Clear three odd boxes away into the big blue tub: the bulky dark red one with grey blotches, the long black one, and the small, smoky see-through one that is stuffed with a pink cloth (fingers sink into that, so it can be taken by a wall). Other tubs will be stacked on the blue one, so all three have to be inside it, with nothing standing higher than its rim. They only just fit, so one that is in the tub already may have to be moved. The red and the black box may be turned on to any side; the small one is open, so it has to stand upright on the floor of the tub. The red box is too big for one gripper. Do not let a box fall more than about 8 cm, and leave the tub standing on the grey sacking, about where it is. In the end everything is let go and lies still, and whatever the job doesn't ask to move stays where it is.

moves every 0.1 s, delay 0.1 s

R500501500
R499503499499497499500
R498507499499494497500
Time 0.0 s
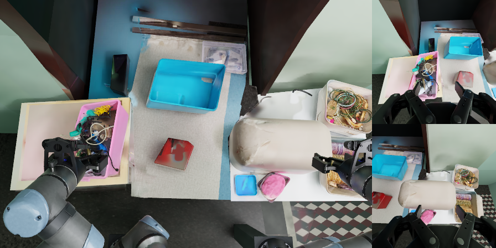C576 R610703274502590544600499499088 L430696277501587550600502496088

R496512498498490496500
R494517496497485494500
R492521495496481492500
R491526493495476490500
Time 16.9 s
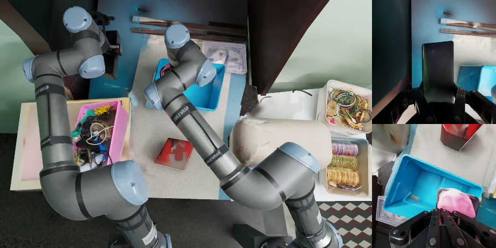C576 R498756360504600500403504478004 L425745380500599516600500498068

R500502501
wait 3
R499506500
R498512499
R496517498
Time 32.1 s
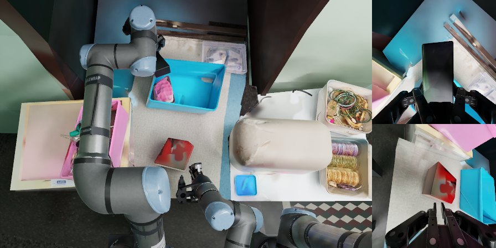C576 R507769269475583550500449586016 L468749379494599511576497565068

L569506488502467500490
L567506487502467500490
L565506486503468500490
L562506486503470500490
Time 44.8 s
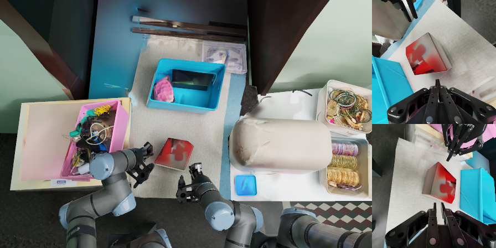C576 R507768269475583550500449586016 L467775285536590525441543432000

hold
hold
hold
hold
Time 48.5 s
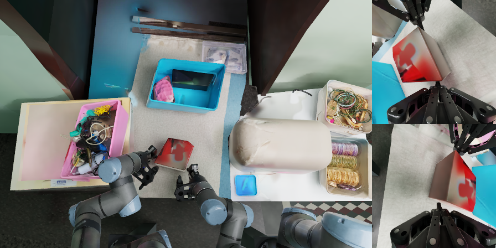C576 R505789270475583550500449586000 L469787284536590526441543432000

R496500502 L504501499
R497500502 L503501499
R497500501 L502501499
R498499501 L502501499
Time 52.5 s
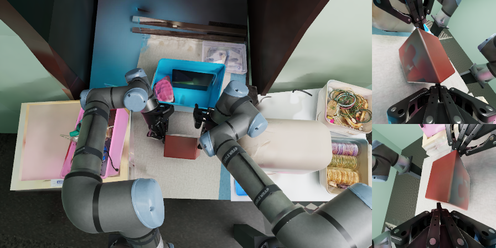C576 R516773290464579450493551586000 L480780297531568434451452427000

R502507509527492496500 L500507505525487495500
R502504505530493495500 L500505503528487495500
R501502503532493495500 L500503502530488495500
R500501502527495496500 L500501501526490496500
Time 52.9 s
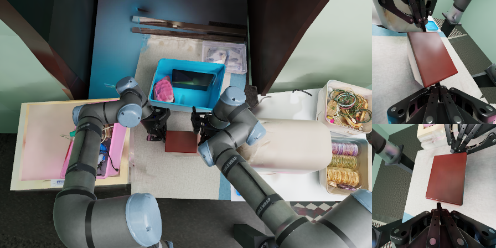C576 R517776293469588463489535593000 L481782298539577449457466416000

R500500502521496497500 L500500501520493497500
R498500502514498498500 L502499500513496498500
R496500501508499499500 L503499500508498499500
R496500501504499500500 L503499500504499499500
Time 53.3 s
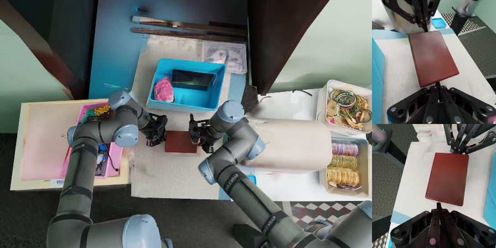C576 R517776293474595481486515598000 L481782298545584469463485408000

R496500500 L504499500
R496490502 L504490502
R497481504 L504480504
R498459513 L506459513
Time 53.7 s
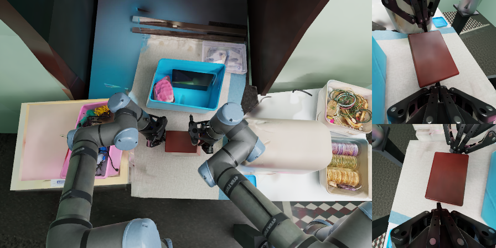C576 R517776294474595484485512598000 L481782298545585472464489407000

R499439523 L507439523
R502425534 L509426533
R503418542 L511418541
R502434534 L510435533
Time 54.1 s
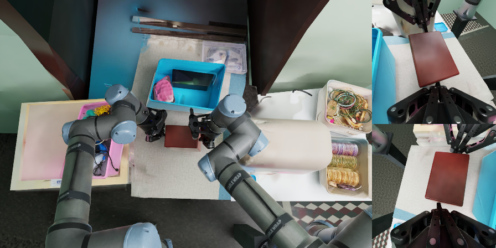C576 R517764298475595484485513598000 L481770303545585472464489407000

R503435539 L511436538
R504435543 L511437542
R503445539 L510446538
R503454533 L510455533
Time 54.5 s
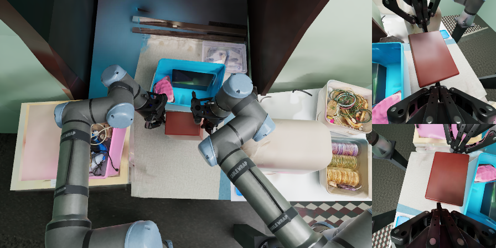C576 R519748308475595484485512598000 L483754313545585472464489407000

R501469522 L508470522
R499482513 L506482513
R498490507 L505490507
R497495503 L504495504
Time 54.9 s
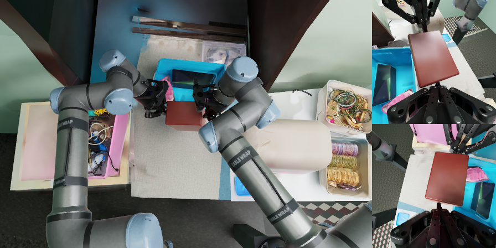C576 R520739314475595484485512598000 L484745319545585472464489407000

R497497502 L504498502
R497498501 L504499501
R497499500 L504499501
R497499500 L504499500
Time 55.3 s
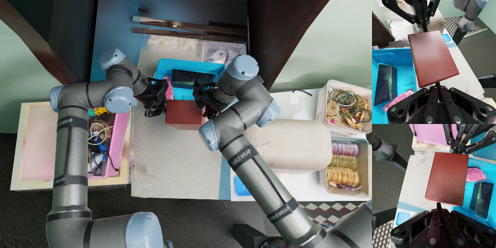C576 R520739315474595484485512598000 L484745319545585472464489407000

R498499506 L505499506
R498498511500501500500 L505498512
R499498516 L506498518
R500497520 L507498521499501499500
R500497522 L507497523
R501497523500501500500 L508497524
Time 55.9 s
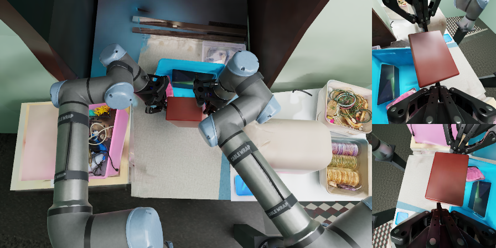C576 R520738317475595484486512598000 L484744322545585472464489407000

R501497523 L508497524
R501498523 L508498525500502499500
R501498523499501501500 L508498525
R501499524 L508499525
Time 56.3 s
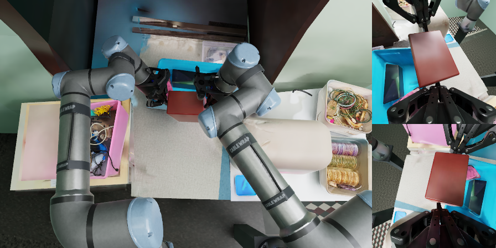C576 R521738323475596485487512598000 L486744329545585471463488408000

R501499524499502501500 L507499525499502499500
R500499523 L507500525
R500499523 L507500525
R500499523 L507500524
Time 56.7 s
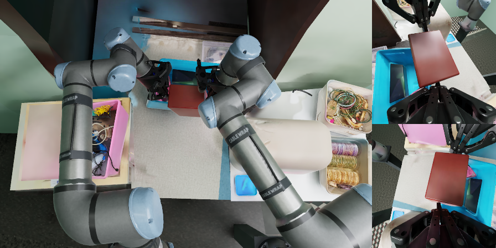C576 R522737328474595484488513598000 L486744334545585471462488408000

R500500523500501500500 L507500524499502499500
R501500523 L508501524
R501501523 L508501525
R501501524500501500500 L508501525
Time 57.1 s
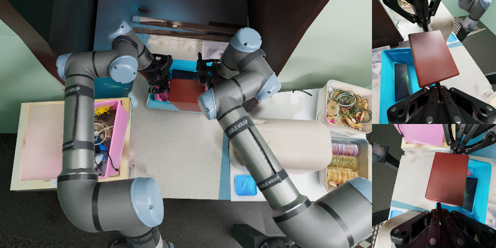C576 R523737334474595484489513599000 L487744341544584470461488409000

R501501524 L508501525500502499500
R501501524499501500500 L508501525
R501502523 L508502524
R501506522499501500500 L507506522499502498500
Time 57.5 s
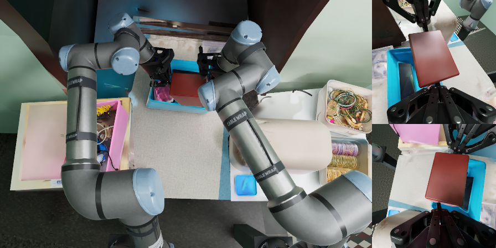C576 R524737340475595484490514599000 L488744347544584469460488409000

R500510520 L507509520
R500511517 L506511517
R499515514 L506515514
R499518511500501501500 L506518512
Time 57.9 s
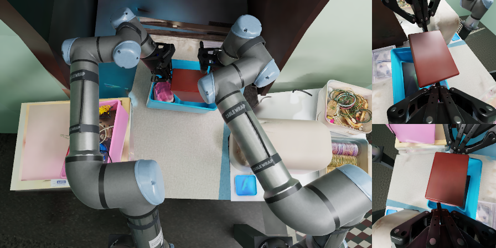C576 R524739344475595484491514599000 L489745351544584468459488410000

R499520509 L505520510
R498522509 L505522509
R498523508 L505523508
R498524505 L504524505
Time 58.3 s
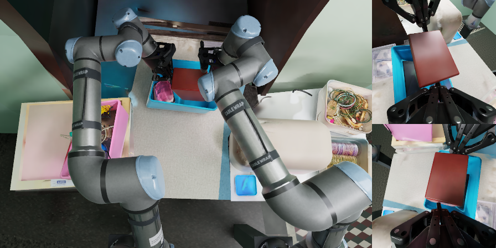C576 R525743347474595484492514599000 L489750354545583468458487410000

R498525502 L504525502
R497526499 L504525499
R497526498 L504525498
R497526497 L503525497
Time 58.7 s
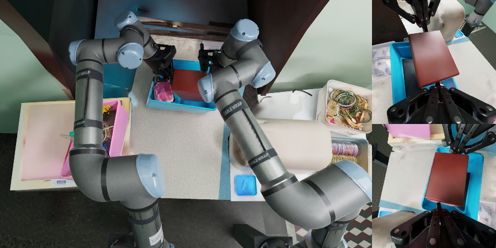C576 R525749348474595484492514599000 L490756355545584468458488410000

R496526496 L503526496
R496526496 L503526496
R496526497 L503526497
R496526498 L502525498
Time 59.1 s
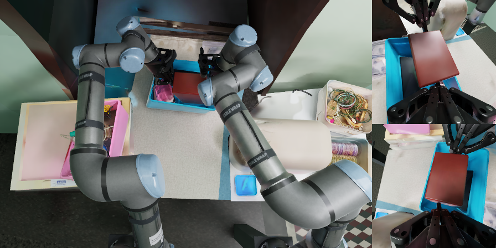C576 R525754347474595484492514599000 L490761354545583468458487410000

R496525499 L502524499
R495524499 L502524499
R495523499 L502523499
R495521499 L502522499
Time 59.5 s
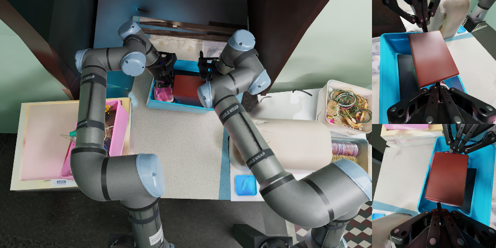C576 R525761347474595484492514599000 L490767354545583468458488410000

R495520499 L502520500
R495518499 L502518500
R495516500 L502516500
R495513500 L502513500
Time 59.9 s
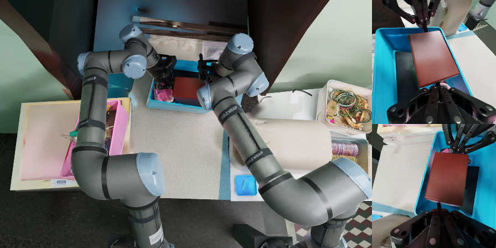C576 R525765347474595484492514599000 L490772354545583468458488410000

R496512500 L502512500
R496511499 L503511499
R496511499 L503511499
R496510499 L503510499
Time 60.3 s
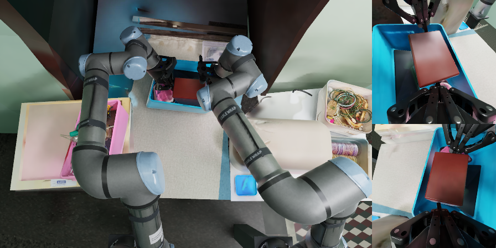C576 R525768347474595484492514599000 L489775354545584468458488410000

R496509499 L503510500
R495509500 L502509500
R495508500 L502508500
R495507500 L502508500
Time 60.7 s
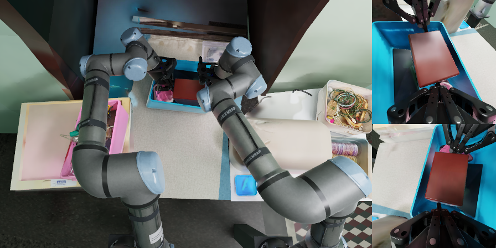C576 R525770347474595484492514599000 L489777354545584468458488410000

R495507499 L502507499
R496506499 L503506499
R496506499 L503506499
R496505499 L503506499
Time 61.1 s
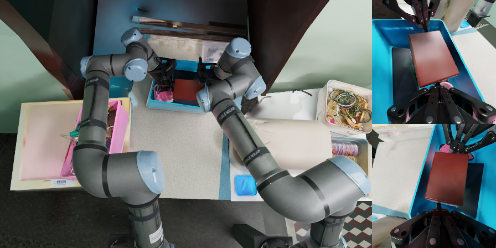C576 R525772347474595484492514599000 L489778354545584468458488410000

R496505499 L503506500
R496505500 L503506500
R496505500 L503506500
R496505500 L503505500
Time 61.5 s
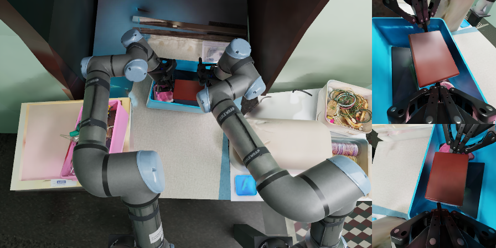C576 R525773347474595484492514599000 L489779354545584468458488410000

R496505499 L503505499
R496505499 L503505499
R496505499 L503505499
R496504499 L503504499
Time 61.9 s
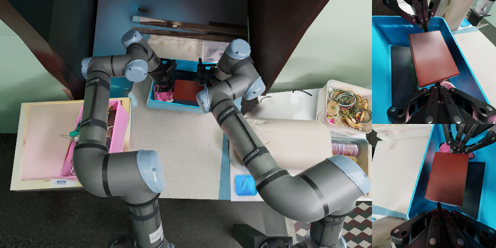C576 R525774347474595484492514599000 L489780354545584468458488410000

R496503500 L502504499
R496502500 L502503499
R496502500 L503502500
R496501500 L503502500
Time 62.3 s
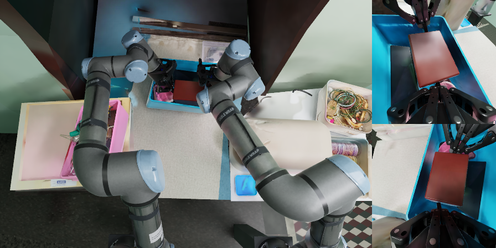C576 R525774347474595484492514599000 L489781354545583468458488410000

R496501500 L503501500
R496501500 L503501500
R496500500 L503501500
R495500500 L503501500
R495501500 L502501500
R495502500 L502502500
R499501499 L499503500
R503500498 L495504501
R508479499 L488484505
R513457500 L482464509
R518436503 L476444513
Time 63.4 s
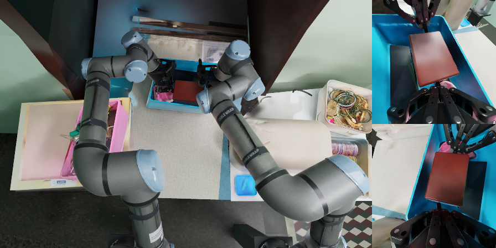C576 R525774347474595484492514599000 L489780354545583468458488410000

R519421505 L472430516
R517425505 L475433514
R515433504 L478440512
R511453503 L484459508
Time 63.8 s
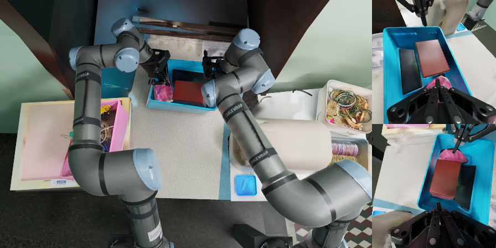C576 R529758348474595484492515599000 L483766358545583468458488410000

R507470501 L489475505
R504483501 L494487503
R503491501 L496494502
R502494501 L498498502
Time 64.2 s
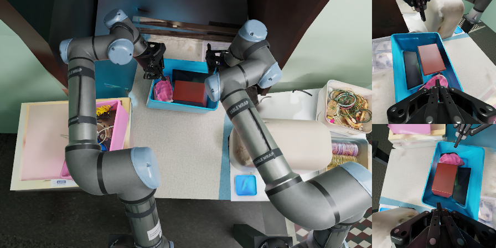C576 R531749348474595484492515599000 L480758359545583468458488410000

R501496501 L498500501
R501497500 L498501501
R501498500 L498501501
R501498500 L499501501
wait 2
L499502501
hold
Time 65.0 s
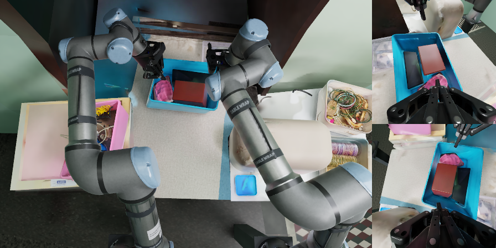C576 R531748348474595484492514599000 L480757359545583468458488410000

hold
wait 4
R499500500500500500540 L500500500500501500540
R499500500500500500540 L500499500500501500540
R499500500500500500540 L500499500500501500540
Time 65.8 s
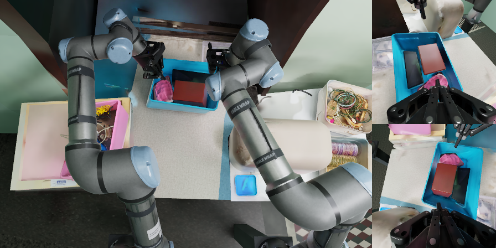C576 R532748348474595484492514599000 L480758360545583467458488410000

R499500500500500500540 L500500499500500500540
R500500500500500500540 L500500499500500500540
R500500500500500500540 L500500499500500500540
R500500500500500500540 L500500499500500500540
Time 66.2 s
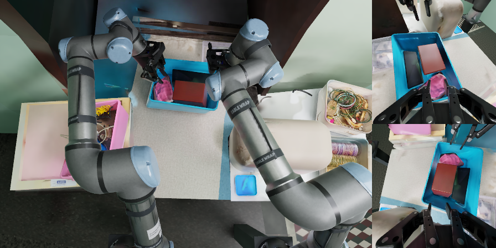C576 R532748348474595484492514599040 L479758360545583467458488410038

R500500500500500500540 L500499500500500500540
R500500500500500500540 L501499500500500500540
R500500500500500500526 L501499500500500500531
R500500500500500500512 L501499500500500500517
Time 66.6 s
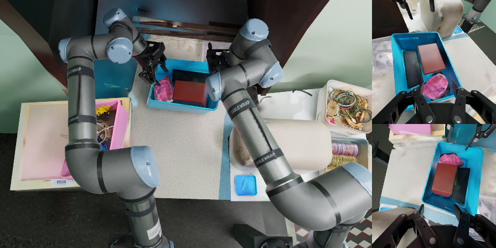C576 R532748348474595484492514599078 L479758360545583467458487410074

R500500500500500500507 L501499500500500500509
L501499499500500500505
L501500499
hold
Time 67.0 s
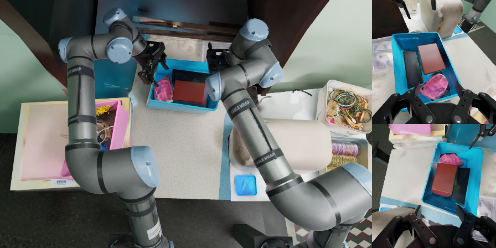C576 R532748348474595484492514599088 L479758360545583467458488410087

hold
hold
hold
hold
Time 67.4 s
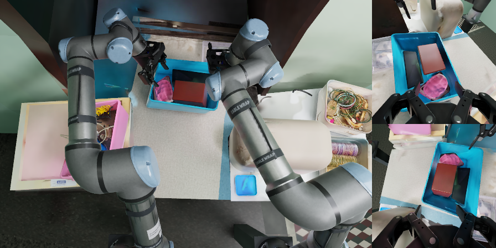C576 R532748348474595484492514599088 L479758360545583467458487410087

hold
hold
hold
hold
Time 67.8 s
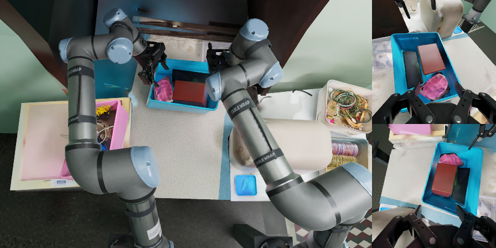C576 R532748348474595484492514599088 L480758359545583467458487410087

hold
hold
hold
hold
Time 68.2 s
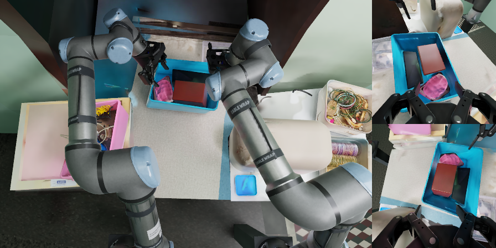C576 R532748348474595484492514599088 L480758359545583467458488410087

done
